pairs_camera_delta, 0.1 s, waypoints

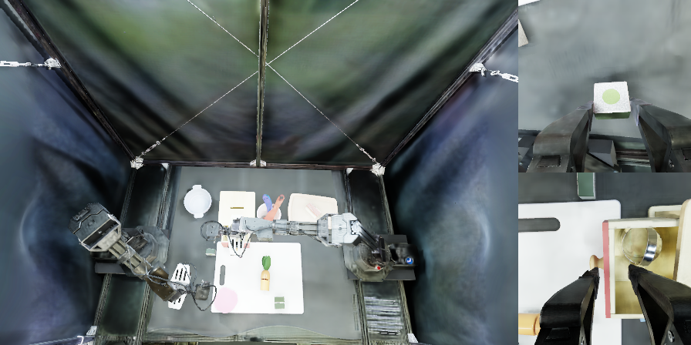R -103 272 1113, -27 44 86, 1 -89 46, 26. L -294 426 1100, 0 24 97, -17 96 -23, 37. Camera 1236, 2 -44 -90

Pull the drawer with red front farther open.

R: position x=+2 y=+18 z=+31 rotation rx=+0.4 ry=+0.2 rz=-1.1 grip=+1 | L: position x=+0 y=+1 z=-2 rotation rx=-2.2 ry=-2.7 rz=-11.0 grip=-13
